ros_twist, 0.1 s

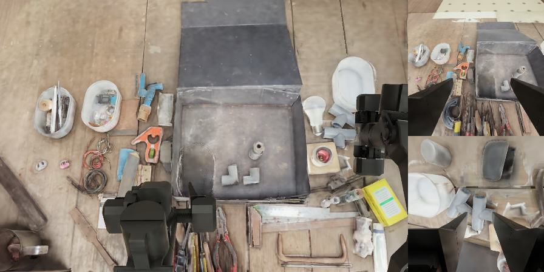R 525 -253 77, 32 -3 -95, -95 4 -32, 37. L 357 197 278, 75 3 -66, 3 -100 -1, 86. Camera 272 95 895, 29 5 -96, 1 -100 -5

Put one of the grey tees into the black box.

right_twist: {linear: {x: 0.024, y: -0.004, z: -0.093}, angular: {x: 0.00, y: 0.00, z: 0.00}}
right_gripper: {position: 0.037}
left_twist: {linear: {x: 0.000, y: 0.000, z: 0.000}, angular: {x: 0.00, y: 0.00, z: 0.00}}
left_gripper: {position: 0.086}
